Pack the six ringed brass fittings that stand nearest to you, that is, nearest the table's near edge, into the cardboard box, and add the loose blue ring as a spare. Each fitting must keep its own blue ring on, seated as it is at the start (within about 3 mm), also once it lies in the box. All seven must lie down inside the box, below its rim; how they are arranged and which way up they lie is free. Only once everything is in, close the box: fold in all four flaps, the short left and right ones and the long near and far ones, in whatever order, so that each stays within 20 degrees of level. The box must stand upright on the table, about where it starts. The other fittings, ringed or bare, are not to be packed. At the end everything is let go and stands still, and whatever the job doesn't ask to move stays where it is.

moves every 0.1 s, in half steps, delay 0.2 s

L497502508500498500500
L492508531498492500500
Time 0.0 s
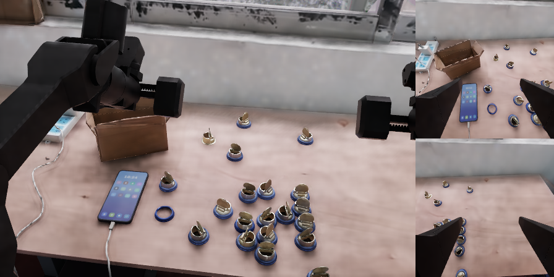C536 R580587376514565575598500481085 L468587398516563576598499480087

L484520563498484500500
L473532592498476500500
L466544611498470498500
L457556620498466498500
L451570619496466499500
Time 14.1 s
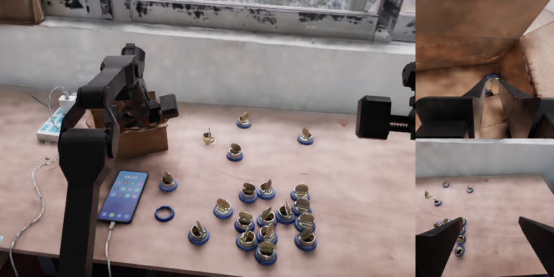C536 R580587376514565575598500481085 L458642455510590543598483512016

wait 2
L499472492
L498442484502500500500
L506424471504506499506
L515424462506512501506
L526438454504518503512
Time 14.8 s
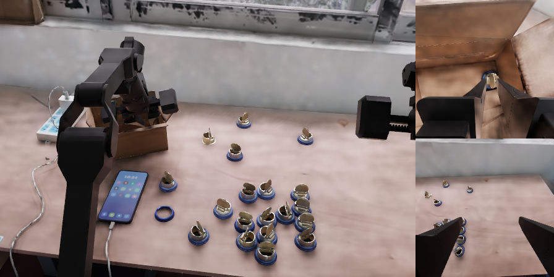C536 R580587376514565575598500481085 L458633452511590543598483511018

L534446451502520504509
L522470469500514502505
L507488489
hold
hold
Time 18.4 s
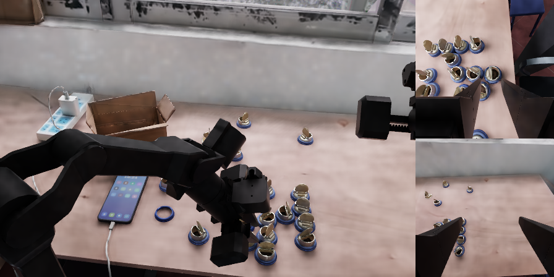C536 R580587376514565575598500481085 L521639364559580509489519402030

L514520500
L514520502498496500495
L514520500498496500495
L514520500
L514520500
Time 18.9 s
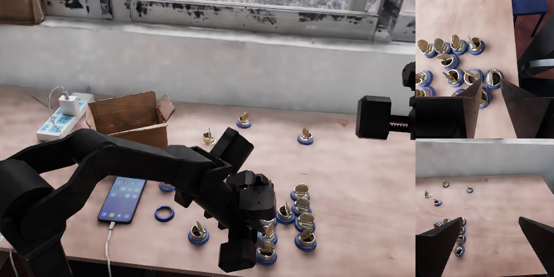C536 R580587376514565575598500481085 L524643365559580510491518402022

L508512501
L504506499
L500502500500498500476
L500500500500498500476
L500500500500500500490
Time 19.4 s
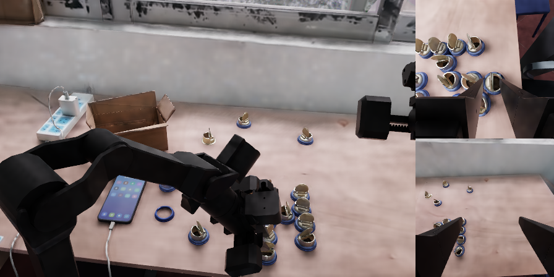C536 R580587376514565575598500481085 L526646365558580510492518402011

hold
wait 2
L498464500
L496426501
L484414516498488500500
L470424532498478502500
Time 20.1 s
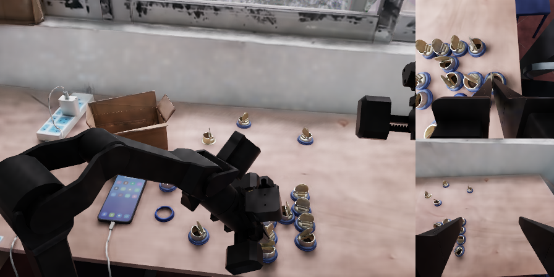C536 R580588376514565575598500481085 L526639365558581510492518402001

L477460525498484502500
L493486509
hold
hold
hold
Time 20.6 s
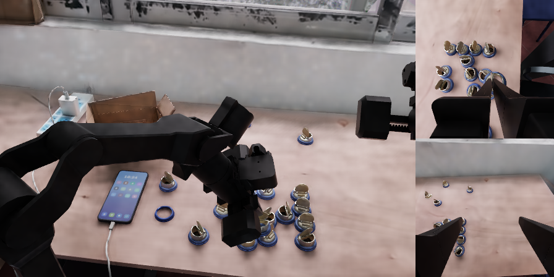C536 R580588376514565575598500481085 L522630369556581515502517401001

L499498508500496500500
L496492529498486500500
L489486556496474501500
L480476583494460501500
L469472607492448503500
L456468627492438501500
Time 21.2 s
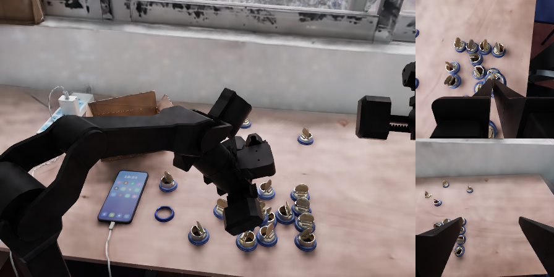C536 R580588376514565575598500481085 L520627379553582522517515403001

L439466639492430499500
L422466647494424497500
L404466647494420497500
L387468642493418495500
L374470633497416494500
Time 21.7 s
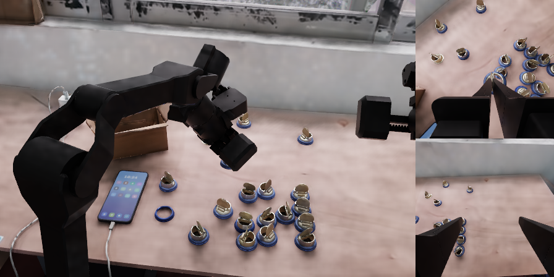C536 R580588376514565575598500481085 L501619417530584545575508434001

L362474620499418492500
L358480605501422492500
L360482587503426492500
L366486568505432493500
L381488549505442493500
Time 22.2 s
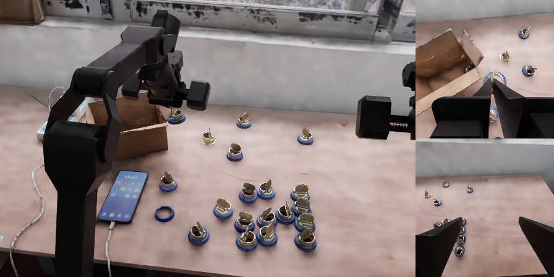C536 R580588376514565575598500481085 L470614442502584555600504491001

L400492537505452495500
L424494524503464496500
L455498512502480498500
L482498504502492500500
hold
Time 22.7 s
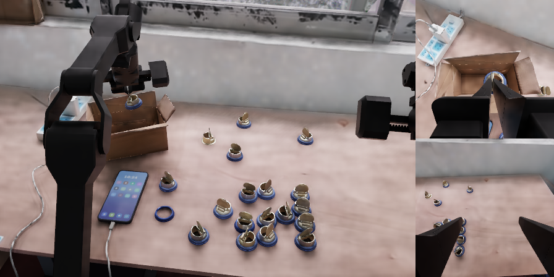C536 R580588376514565575598500481085 L447612450484582555596500529001

hold
hold
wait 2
L498512498496500499500
L500526500494500497500
L500530500492500497500
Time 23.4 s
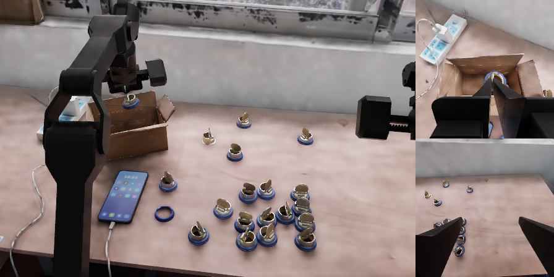C536 R580588376514565575598500481085 L447613450483582555596500529001

L500532500492500499500
L500530500492500499500
L498532500492500497500
L498532500492498497500
L498530500494498497500
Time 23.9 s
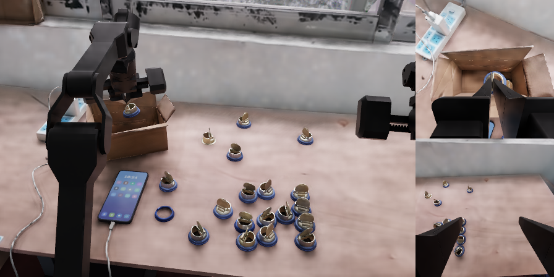C536 R580588376514565575598500481085 L447620450484586549596501529001

L500530500494500497500
L500530500492500497500
L500532500492500499500
L500530500494500499500
L500532502494500499500
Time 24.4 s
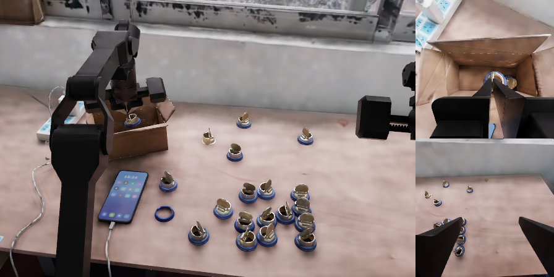C536 R580588376514565575598500481085 L447627450486589543595500530001

L502530502494500497500
L500530500494500497500
L500530502
L500530502494500499500
L500532502494500499500
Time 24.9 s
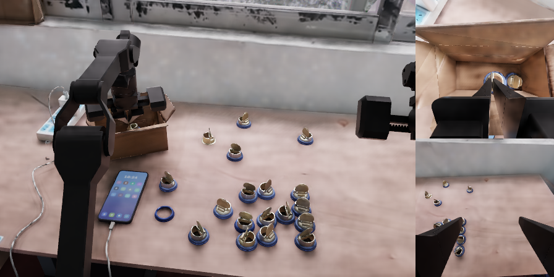C536 R580588376514565575598500481085 L447634450488591539595500530001

L500530500494500497500
L500530502494500497500
L500518502496500499516
L502506500498500500516
L502500500500500500514
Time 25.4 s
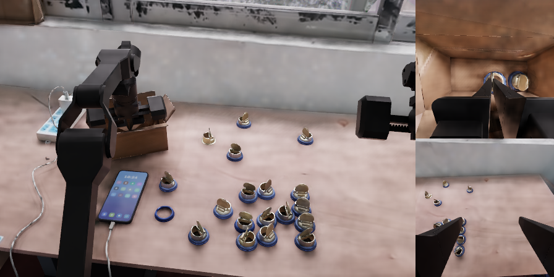C536 R580588376514565575598500481085 L446641450489593534595500530003

hold
hold
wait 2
L503470494504500499500
L502442488508500499500
L517424478510506501506
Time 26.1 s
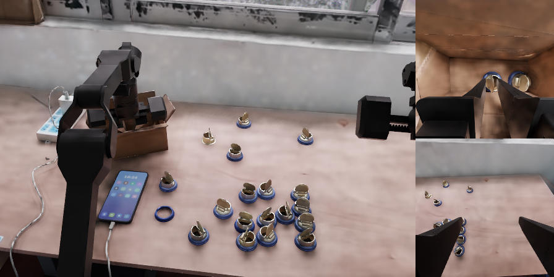C536 R580588376514565575598500481085 L447640449489593534595500530016

L526428468508512501506
L540440463504516501512
L546446462504518501508
L525472477502510500505
L509490493
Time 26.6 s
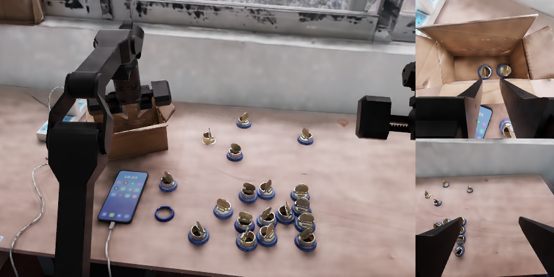C536 R580588376514565575598500481085 L454623442492591541598499521031

L498500500
hold
hold
hold
hold
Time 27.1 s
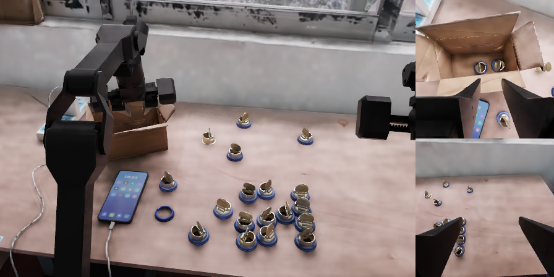C536 R580588376514565575598500481085 L455622441493591542598498519031

L508500501500504502500
L530502498502512502500
L564506494504522501500
L595512486506534501500
L622514474508544501500
L642518462510552501500
L652524444510556503500
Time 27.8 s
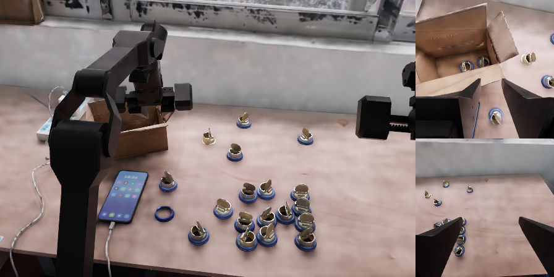C536 R580588376514565575598500481085 L472624439502589546600499498031

L660526425512562502500
L661526405514566502500
L653528390516566500500
L641530375516566500500
L626532363516566500500
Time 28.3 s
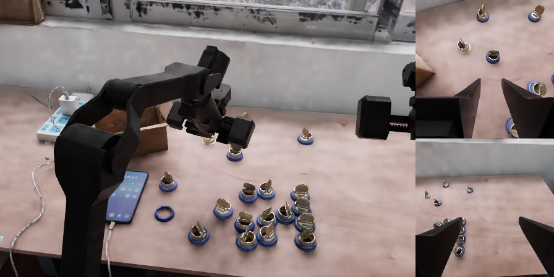C536 R580588376514565575598500481085 L511629419527583549585504447031

L607530359516564500500
L587528362516558498500
L568526368516552498500
L549524381514546498500
L534520401512538498500
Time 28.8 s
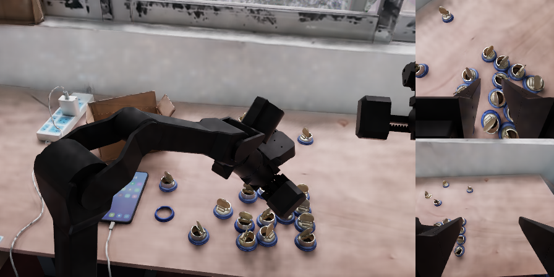C536 R580588376514565575598500481085 L537636385552576538546513412031

L521514427508528497500
L511508456504516498500
L504504481502506500500
hold
hold
